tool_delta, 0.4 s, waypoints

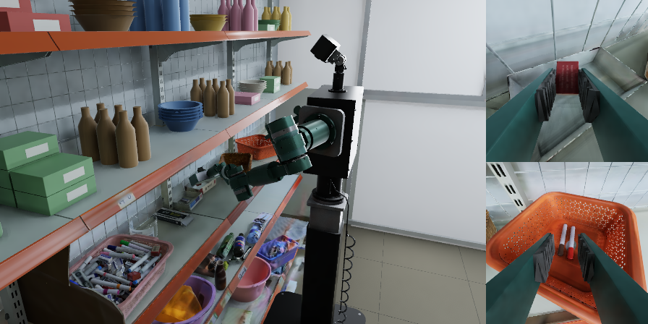R 161 646 2245, -72 58 39, 48 1 88, 28. L -228 726 1700, -44 55 71, 82 -7 56, 24. Camera 779, 0 34 94, 100 0 0

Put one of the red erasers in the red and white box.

R500501500500500500501 L497496504501500499476
